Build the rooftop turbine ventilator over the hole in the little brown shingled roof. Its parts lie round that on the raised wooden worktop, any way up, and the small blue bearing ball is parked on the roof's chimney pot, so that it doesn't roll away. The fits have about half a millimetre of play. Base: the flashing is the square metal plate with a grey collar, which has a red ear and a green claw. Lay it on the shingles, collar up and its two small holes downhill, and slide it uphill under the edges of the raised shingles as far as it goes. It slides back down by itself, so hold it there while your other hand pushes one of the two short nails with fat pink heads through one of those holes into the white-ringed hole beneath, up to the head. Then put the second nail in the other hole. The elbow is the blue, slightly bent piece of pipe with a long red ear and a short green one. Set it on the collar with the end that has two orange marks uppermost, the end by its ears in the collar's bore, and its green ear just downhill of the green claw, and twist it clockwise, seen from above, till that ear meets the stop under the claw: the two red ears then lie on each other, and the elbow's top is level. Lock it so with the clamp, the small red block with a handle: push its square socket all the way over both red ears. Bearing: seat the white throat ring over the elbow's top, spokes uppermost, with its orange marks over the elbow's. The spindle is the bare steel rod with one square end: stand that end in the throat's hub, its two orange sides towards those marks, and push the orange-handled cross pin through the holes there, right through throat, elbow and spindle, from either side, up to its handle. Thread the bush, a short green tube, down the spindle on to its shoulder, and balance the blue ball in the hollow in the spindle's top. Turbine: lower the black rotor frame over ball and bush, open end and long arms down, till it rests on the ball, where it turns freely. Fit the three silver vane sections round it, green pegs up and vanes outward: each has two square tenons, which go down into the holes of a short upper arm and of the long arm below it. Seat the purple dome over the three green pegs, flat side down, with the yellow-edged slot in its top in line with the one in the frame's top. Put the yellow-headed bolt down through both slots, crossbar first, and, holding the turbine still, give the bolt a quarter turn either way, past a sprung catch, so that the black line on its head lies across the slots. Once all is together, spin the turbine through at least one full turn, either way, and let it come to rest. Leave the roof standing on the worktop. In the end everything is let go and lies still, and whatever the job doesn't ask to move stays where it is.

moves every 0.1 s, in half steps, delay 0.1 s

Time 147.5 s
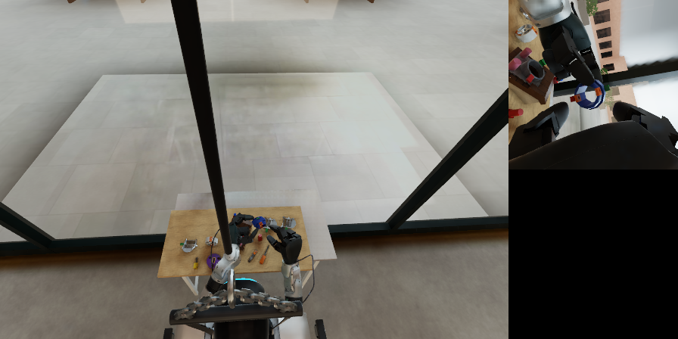C549 R517698346423506563509402519052e536730274 L503698353588465533460485590037e461726290

R495512507504516518500e473504491 L509502498495500491490e506500501
R492510503500510510500 L507502499495500494490
R494502499 L498508501
R493502498 L498508501
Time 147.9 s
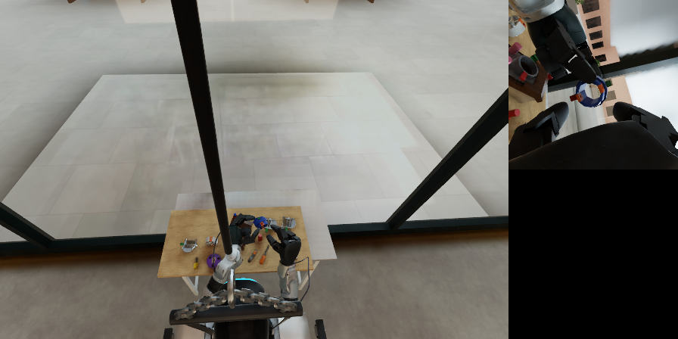C549 R517699347428499569517403517052e533731274 L504698352586462533460488591037e462726290

R493500498 L498506501
R493498498 L498506501
R496498498 L500504500
hold
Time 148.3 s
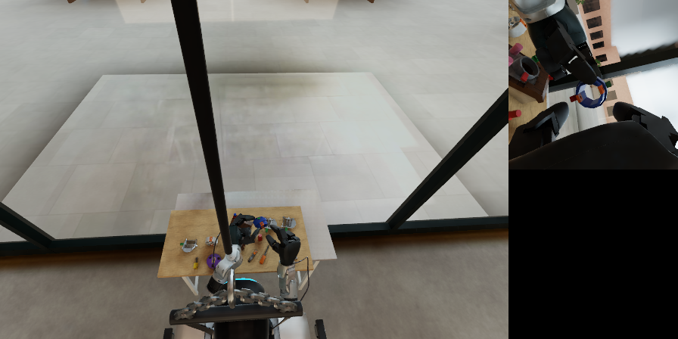C549 R517699347428500569517403517052e533731274 L504698352586462534459489591037e462726290

hold
hold
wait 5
Re506500501 Le500500500
R493504501503510508500
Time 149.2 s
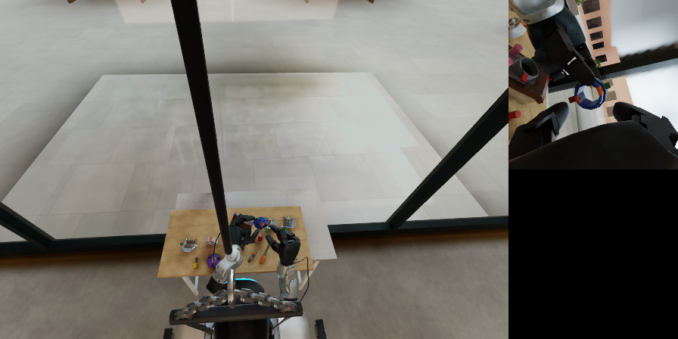C549 R517699347427500569517403517052e533731273 L504698352586463534459490591037e461726290

R493502501503508508500e493500495 Le500500500
R496504501501506504500e506500498 Le500500500
R494506502501510504500
R494504502501508507500e496500498 Le500500500
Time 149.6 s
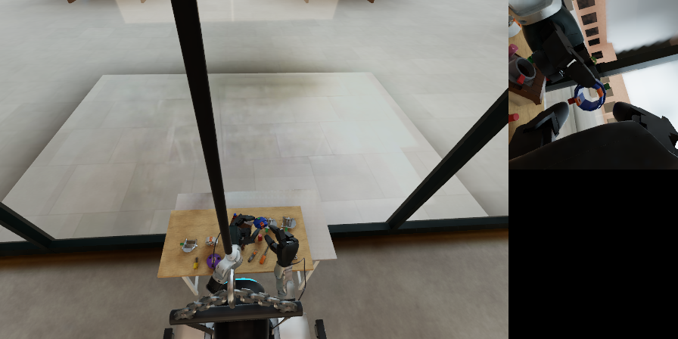C549 R516699346430496572521403515052e533731273 L504698352586463534459490591037e461726290

R497502502501506504500e504500499 Le500500500
R494506502502506503500
R496504501501506504500e502500499 Le500500500
R497504502e506500501 Le500500500
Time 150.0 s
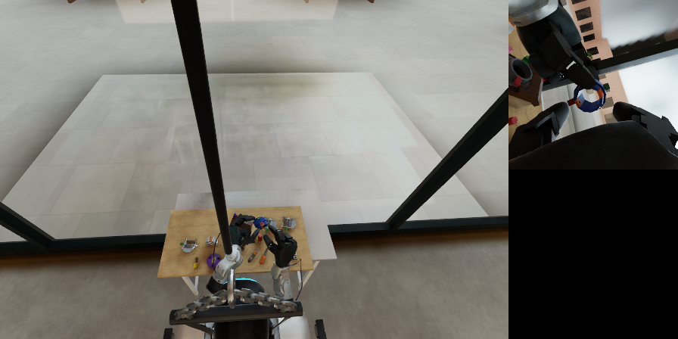C549 R515699347434493575525404513052e533731273 L504698352586463534459490591037e461726290

R494506502501510504500
R496504501502508506500e497500500 Le500500500
R496504501501506504500e504500502 Le500500500
R494508502501510504500
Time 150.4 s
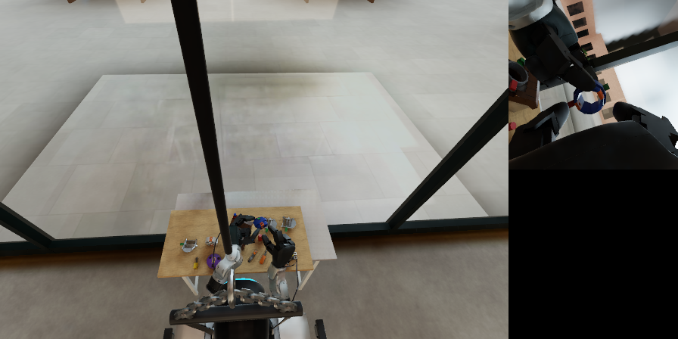C549 R514700347437490577528405511052e532731273 L504698352586463534459490591037e461726290

R494506502501508507500e497500502 Le500500500
R497504502501504504500e504500505 Le500500500
R494504502502508503500
R494504502501506504500
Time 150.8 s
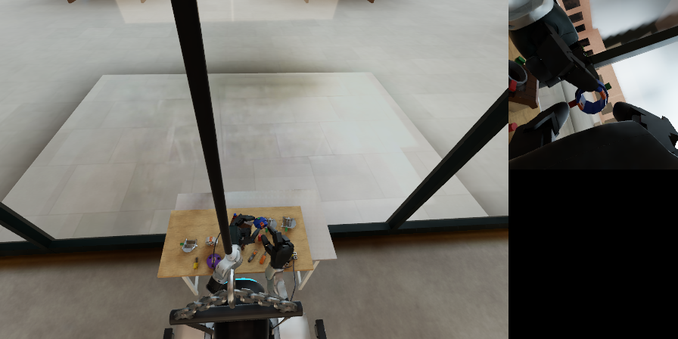C549 R513701347441488580532406509052e532731273 L504698352586463534459490591037e461726290

R495504504500506503500
hold
hold
hold
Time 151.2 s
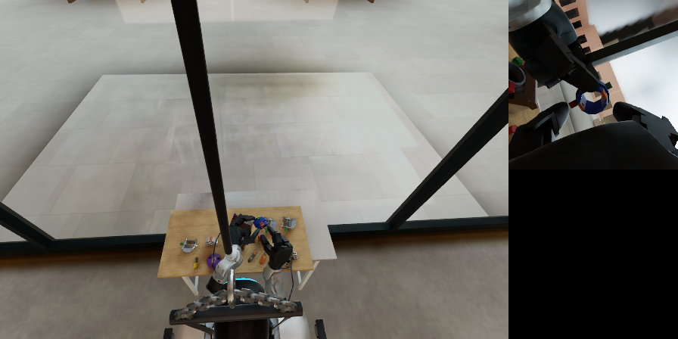C549 R513701347443486581534406508052e531731273 L504698352586463534459490591037e461726290

hold
hold
hold
hold
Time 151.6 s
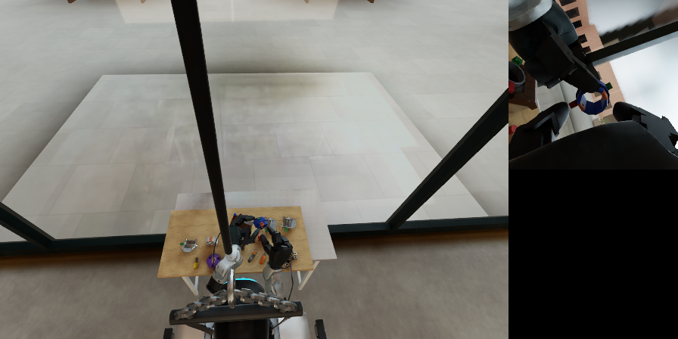C549 R513701347443487581534406508052e531731273 L504698352586463534459490591037e461726290

R495498509
R491496517
R489498522
R492500516500498500500
R497502510e506498511 Le500500500
